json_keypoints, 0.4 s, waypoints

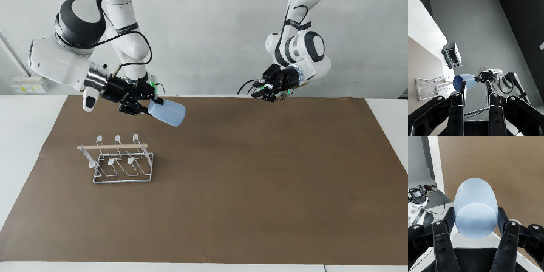R 533 -189 328, -6 79 -61, 2 -61 -79, 62. L 479 138 356, 52 -85 10, -27 -5 96, 32. Camera 1051 -44 883, -59 1 -81, 0 100 2
{"right": {"points": [540.0, -283.4, 401.3, 532.6, -163.7, 360.2, 533.8, -213.9, 295.4]}, "left": {"points": [416.5, 240.3, 343.4, 471.6, 137.1, 380.6, 485.6, 139.7, 330.6]}}

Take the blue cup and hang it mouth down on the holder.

{"right": {"points": [598.8, -320.2, 428.4, 594.1, -243.9, 333.5, 596.0, -280.7, 313.2]}, "left": {"points": [410.8, 242.7, 346.2, 462.6, 137.2, 381.8, 476.1, 139.7, 331.2]}}
